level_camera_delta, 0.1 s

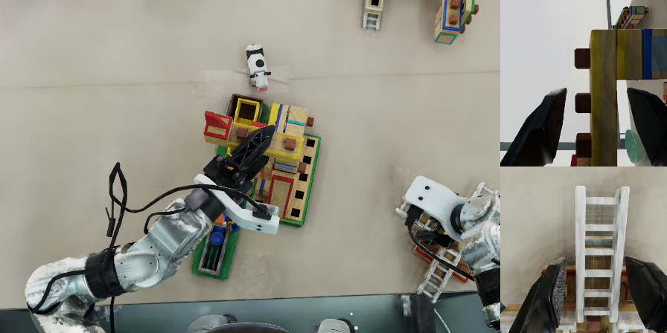R 297 904 188, -23 96 16, 56 -1 83, 50. L 25 682 252, 69 4 73, -1 100 -4, 51. Camera 928, 0 95 31, 100 0 0

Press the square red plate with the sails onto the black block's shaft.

R500500500500500500501 L500498500501500500497
